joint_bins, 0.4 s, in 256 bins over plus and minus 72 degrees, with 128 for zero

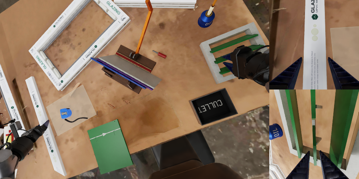R joints 17 -47 -16 -128 -47 70 15, 314 -387 48, 50 -3 -87, -86 7 -50, 26. L joints -31 80 -55 -46 137 33 139, 414 625 17, 56 2 -83, 3 -100 -1, 66. Camera 258 -78 692, 16 17 -97, -39 -89 -22

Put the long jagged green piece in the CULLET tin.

126 129 130 131 130 126 127 61 128 128 128 128 128 128 128 167
